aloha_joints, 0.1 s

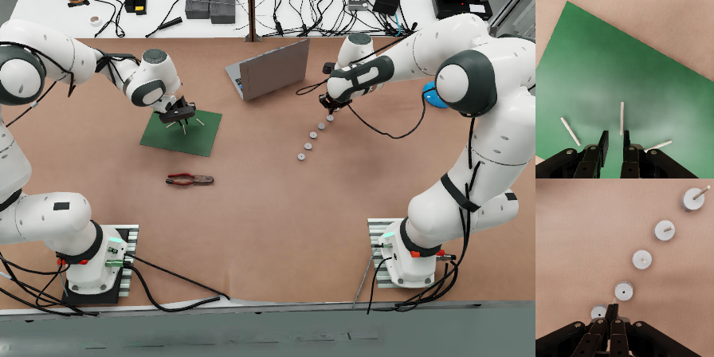R joints 9 21 13 -127 -4 148 25, 514 -316 71, -1 3 -100, -2 -100 -3, 3. L joints 8 29 -31 -126 31 150 116, 495 281 35, 0 -1 -100, -26 96 -1, 22. Camera -222 -25 1076, 40 -3 -91, -3 -100 2
[0.141, 0.514, -0.541, -2.199, 0.536, 2.619, 2.031, 0.24, 0.149, 0.365, 0.231, -2.210, -0.062, 2.576, 0.440, 0.03]

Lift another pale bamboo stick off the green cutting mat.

[0.146, 0.510, -0.539, -2.208, 0.545, 2.621, 2.047, 0.23, 0.164, 0.364, 0.206, -2.211, -0.110, 2.573, 0.464, 0.00]
